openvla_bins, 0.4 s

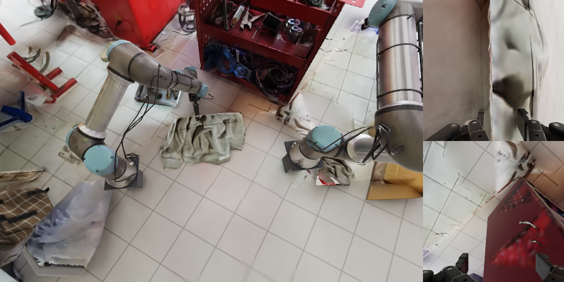R 654 -463 819, -4 -10 99, -99 11 -3, 88. L -89 -146 1323, 14 96 24, 8 23 -97, 45. Camera 1194, -1 -40 -92

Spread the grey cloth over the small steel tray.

128 128 128 128 128 128 255 128 126 128 128 128 128 119
